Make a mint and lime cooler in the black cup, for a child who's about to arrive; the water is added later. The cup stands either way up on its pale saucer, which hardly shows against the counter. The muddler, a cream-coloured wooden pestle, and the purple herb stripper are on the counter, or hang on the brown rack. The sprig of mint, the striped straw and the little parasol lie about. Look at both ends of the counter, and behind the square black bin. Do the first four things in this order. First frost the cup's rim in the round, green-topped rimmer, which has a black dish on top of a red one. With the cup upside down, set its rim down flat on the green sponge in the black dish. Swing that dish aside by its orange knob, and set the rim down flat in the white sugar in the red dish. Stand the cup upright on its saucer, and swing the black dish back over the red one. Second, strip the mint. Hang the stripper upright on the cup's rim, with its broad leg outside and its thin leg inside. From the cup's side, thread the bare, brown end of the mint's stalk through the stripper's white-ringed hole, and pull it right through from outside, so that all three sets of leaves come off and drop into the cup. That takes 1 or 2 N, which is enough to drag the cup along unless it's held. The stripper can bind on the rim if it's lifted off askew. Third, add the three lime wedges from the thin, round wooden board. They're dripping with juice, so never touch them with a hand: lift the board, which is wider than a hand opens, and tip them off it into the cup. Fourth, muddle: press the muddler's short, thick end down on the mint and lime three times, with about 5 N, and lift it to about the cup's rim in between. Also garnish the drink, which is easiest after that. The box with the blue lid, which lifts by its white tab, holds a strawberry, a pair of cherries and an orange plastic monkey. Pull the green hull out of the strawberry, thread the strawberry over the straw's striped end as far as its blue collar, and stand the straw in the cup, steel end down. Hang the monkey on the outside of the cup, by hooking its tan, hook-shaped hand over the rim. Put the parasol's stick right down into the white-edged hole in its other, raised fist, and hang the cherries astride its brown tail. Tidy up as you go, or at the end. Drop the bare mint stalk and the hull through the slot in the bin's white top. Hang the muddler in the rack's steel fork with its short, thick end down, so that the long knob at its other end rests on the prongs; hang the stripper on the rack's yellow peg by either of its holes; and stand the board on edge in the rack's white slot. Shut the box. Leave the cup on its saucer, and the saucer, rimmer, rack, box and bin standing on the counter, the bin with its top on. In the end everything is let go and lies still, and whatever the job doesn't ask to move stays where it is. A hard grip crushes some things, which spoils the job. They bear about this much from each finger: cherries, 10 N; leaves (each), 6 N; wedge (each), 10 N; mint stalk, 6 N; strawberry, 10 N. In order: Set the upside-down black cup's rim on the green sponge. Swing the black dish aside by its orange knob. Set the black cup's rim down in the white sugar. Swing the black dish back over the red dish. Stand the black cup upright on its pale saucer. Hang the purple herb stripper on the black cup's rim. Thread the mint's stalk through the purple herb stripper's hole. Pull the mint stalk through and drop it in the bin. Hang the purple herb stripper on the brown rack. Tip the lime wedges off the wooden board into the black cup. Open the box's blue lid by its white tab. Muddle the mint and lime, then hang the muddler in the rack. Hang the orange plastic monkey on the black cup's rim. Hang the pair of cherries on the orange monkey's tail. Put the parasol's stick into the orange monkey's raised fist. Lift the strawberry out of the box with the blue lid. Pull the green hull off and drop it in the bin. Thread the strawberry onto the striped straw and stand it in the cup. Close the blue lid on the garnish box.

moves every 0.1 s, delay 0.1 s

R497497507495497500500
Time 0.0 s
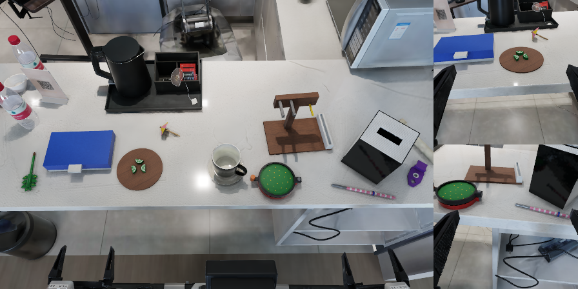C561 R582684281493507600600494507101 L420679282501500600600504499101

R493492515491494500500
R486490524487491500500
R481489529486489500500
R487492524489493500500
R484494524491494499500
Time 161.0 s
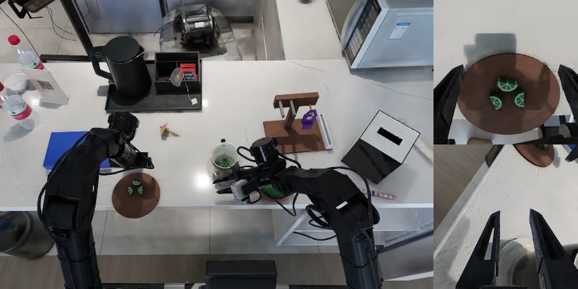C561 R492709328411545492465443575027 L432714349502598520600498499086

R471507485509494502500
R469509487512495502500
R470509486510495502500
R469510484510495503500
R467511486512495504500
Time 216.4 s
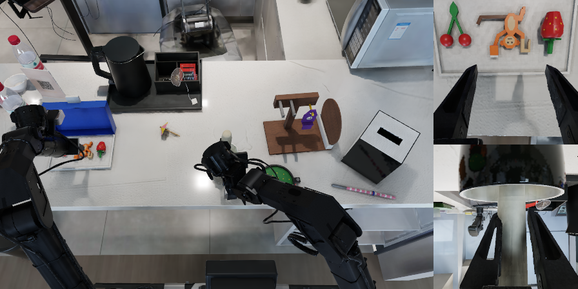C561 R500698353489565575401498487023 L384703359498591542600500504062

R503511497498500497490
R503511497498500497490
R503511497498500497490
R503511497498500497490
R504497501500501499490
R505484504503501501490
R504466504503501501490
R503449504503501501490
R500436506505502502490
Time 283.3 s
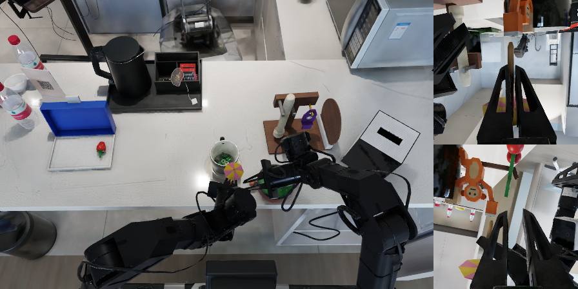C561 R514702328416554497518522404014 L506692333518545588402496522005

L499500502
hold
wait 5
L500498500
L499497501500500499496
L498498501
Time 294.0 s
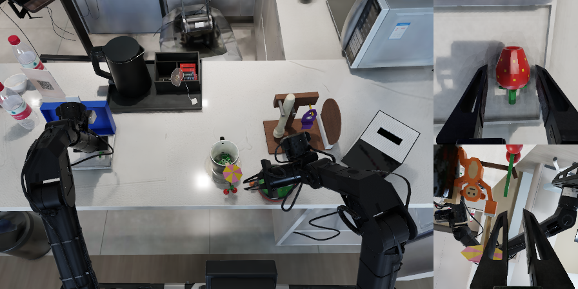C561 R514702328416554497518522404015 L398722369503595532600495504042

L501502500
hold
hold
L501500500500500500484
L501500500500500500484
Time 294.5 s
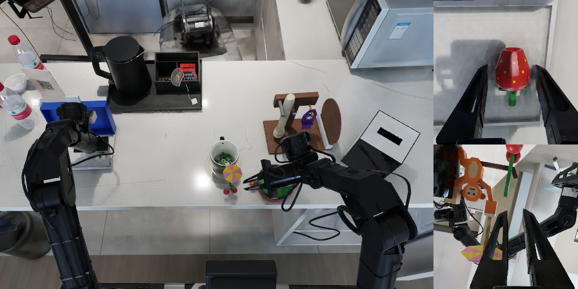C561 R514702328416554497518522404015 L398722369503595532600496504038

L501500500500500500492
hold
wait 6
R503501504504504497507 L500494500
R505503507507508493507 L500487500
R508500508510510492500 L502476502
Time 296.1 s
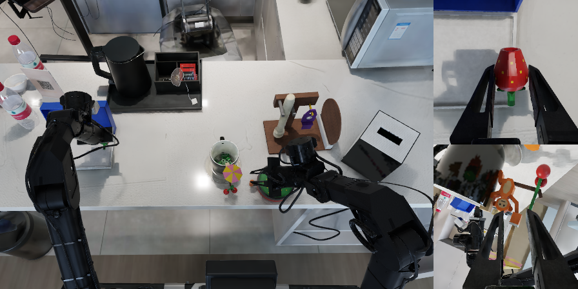C561 R519702334427564525502538408021 L405712371504594533600493507029

R510494506507509497500 L535490510504499497500
R509492506508509498500 L536490511505498497500
R505495504505506499500 L522493507504499499500
R506495502504506499500 L523492507504500498500
R509492505505509499500 L528491508504497496500
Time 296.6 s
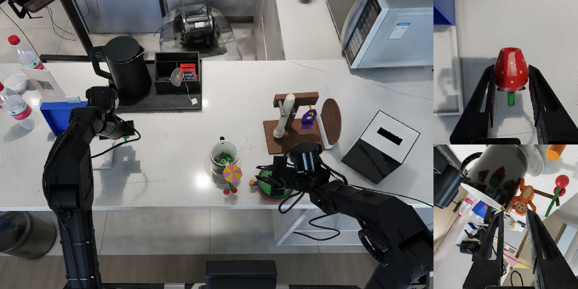C561 R523699338436563544489550414021 L422708375508592538599487510029

R511490505507510499500 L536490509505498496500
R506493503505505500500 L525493507504500498500
R507494501504505500500 L523493506504500498500
R510491504506509500500 L527492508504497496500
R512488504507510500500 L536491508505498495500
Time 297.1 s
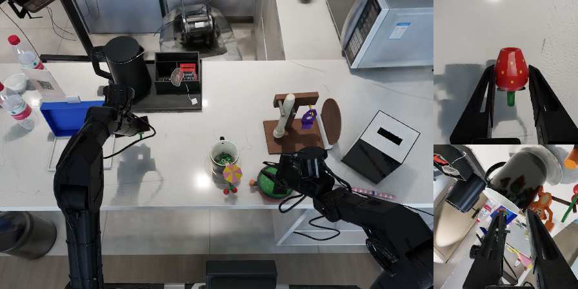C561 R528695340444559558478558421021 L435706378512589543597480515029

R512487502507510501500 L539491508506499495500
R513487502507510501500 L537492507505498495500
R512487501507510501500 L537491506505498495500
R507492500504506501500 L523494505504500497500
R507492499504506501500 L523493504504500496500
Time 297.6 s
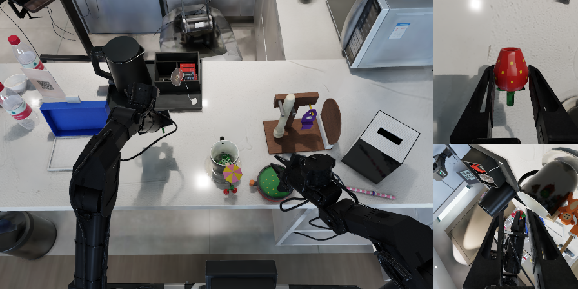C561 R534689342455551573465566433021 L452702381517585551594471517029

R512490501506509502500 L528491505504497495500
R513486500507509503500 L537490505505498494500
R508492499504505502500 L527493503504500496500
R509491498504506502500 L523494502504500496500
R513489498505509502500 L527492504504497494500
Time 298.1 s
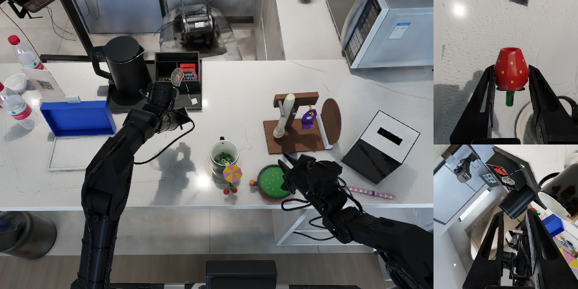C561 R539684343464542583455570445021 L466698382523579557591462517029

R514486497507510503500 L535489503505498493500
R508491498504506502500 L526493501504500496500
R507493497503505502500 L524493501504499496500
R511491497505507503500 L528491501505498494500
R513488496506507504500 L536489500505498493500
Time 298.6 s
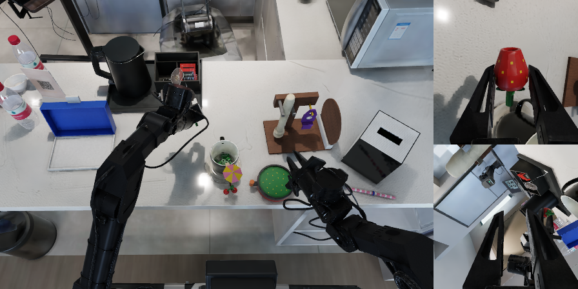C561 R545679342474534591445572458021 L479694383527573563586452519029

R508493497503504502500 L525493499503500495500
R503498499 L524493499504500495500
L528491499505497493500
L536489497505498492500
L526494496503500495500
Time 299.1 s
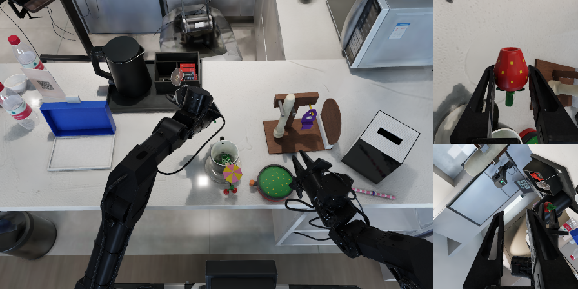C561 R547676341478529593442572463021 L493690383533565569579441518029

L523494497503499495500
L527491496504497493500
L536489494505497491500
L526493494504500494500
L523494493504500495500
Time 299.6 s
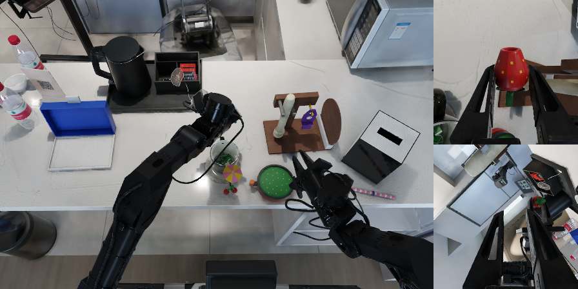C561 R547676341478529593442573463021 L508686380538556573570431517029

L526492492504497493500
L534489489504497491500
L538491484504498490500
L535493483505497490500
L534493482504496491500
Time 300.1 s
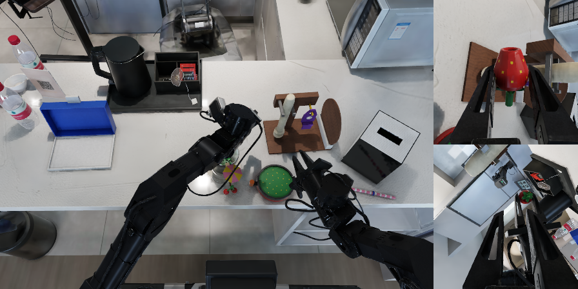C561 R547676341478529593442573463021 L520682376540547579560422516029

L533496478503496492500
L529496478504497492500
L524497480504497493500
L518498485502497494500
L511498492501499497500
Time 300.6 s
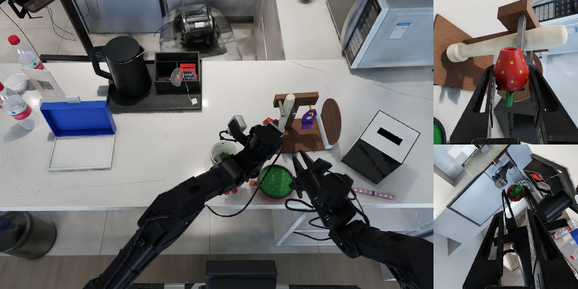C561 R547676341478529593442573463021 L535679366540535585546412515029

L508500493501499498500
L507498493502498497500
L507498492502498497500
L507500492
L505500494501499498500
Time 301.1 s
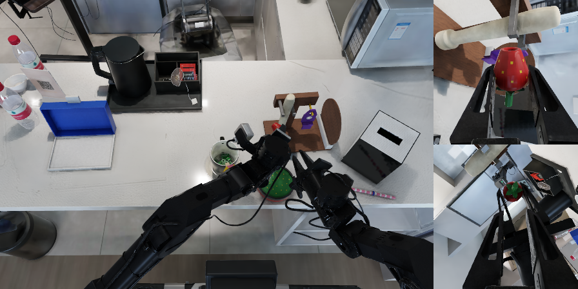C561 R547676341478529593442573463021 L539679361539532586541410514029

L505499495
L505500495501499498500
L505499495501498498500
L503499497
L502500499
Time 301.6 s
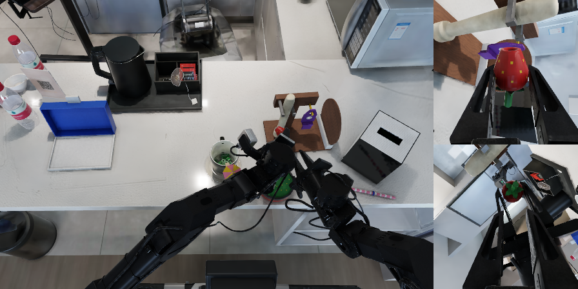C561 R547676341478529593442573463021 L541679359538530588538409514029

hold
L499498501
L499498501
L499499501
R499504509501502501500
R498508517502503502500
R496513518502502502500
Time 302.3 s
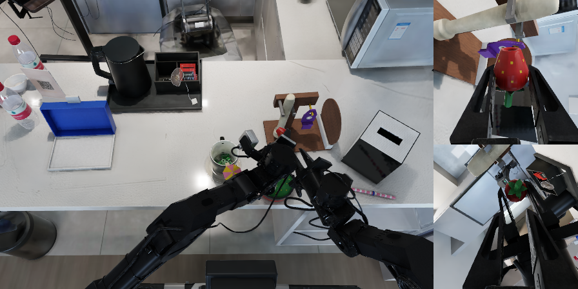C561 R547677343479527594440572465021 L541679358538529588538409514029

R498510515501502502500
R499506512
R499503511
R498501511
R498502509
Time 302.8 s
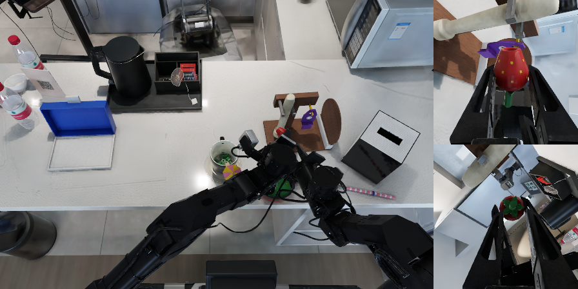C561 R546680349481526595438571468021 L541679358538529588538409514029

R499502509
R499501509501500500500
R499501508
R499501505
R500500503
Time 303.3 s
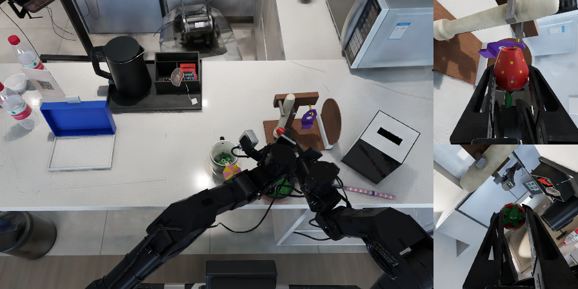C561 R545681352481526595438571468021 L541679358538529588538409514029

R500499502
hold
R500499501500499500486
R500499501501499500486
R501500501500500499494
